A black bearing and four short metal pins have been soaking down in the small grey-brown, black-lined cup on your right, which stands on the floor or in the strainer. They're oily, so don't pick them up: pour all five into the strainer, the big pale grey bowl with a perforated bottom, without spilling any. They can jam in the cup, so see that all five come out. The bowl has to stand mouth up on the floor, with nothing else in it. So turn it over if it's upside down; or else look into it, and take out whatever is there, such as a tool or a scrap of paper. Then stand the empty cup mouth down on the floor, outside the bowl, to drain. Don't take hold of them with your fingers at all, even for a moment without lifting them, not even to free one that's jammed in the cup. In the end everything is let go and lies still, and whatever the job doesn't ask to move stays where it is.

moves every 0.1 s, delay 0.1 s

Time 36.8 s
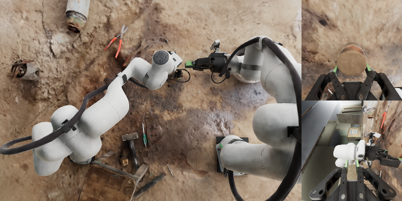C578 R503708316401484501484599500030e573621246 L482766314504600498600496498088e400656237

L492517511502500505490
L493518511502500505490
L493518510502500505490
L494516510502500504490
L495513510502501504490
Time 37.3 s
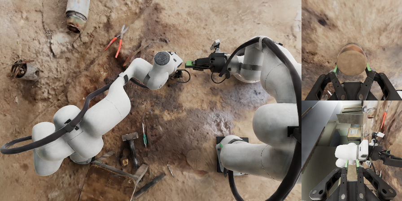C578 R504708316401484501484599500030e573621246 L482769314503600498600497499088e401658237

L495511510502501504490
L495510511502501503490
L495510511502500503490
L494510510502500504490
L495509509502500503490
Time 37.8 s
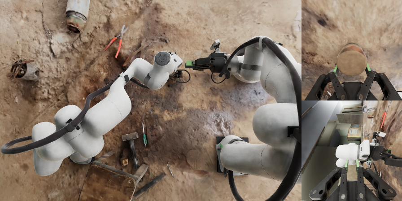C578 R504708316401484501484599500030e573621246 L482770315502600499600498499088e401658237

L497507506
L498505503
L497505502
L497505501
L497504501
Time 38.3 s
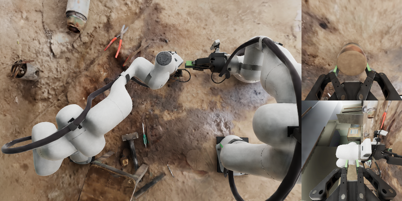C578 R504708316401484501484599500030e573621246 L481771317500600500600500499088e402660238

L497504501
L497504501499500501514
L497504501
L497504501
L497504500
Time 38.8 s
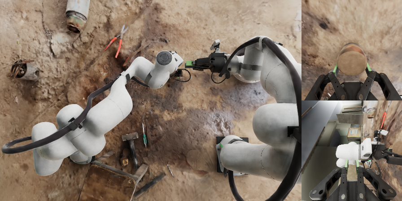C578 R504708316401484501484599500030e573621246 L481772317500600500600500499090e402660238

L498501498
L499500496
L499500496
L499500496
L499500496
L499500496
L499500496
L499497495
L500494494
L501486492
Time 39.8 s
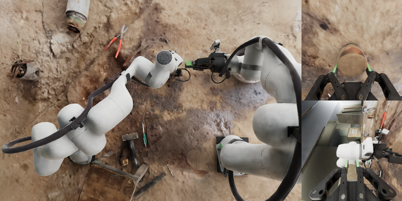C578 R504708316401484501484599500030e573621246 L481772318499600500600501499091e402661239

L502478489
L501460486
L500444484
L489433482
L478429480
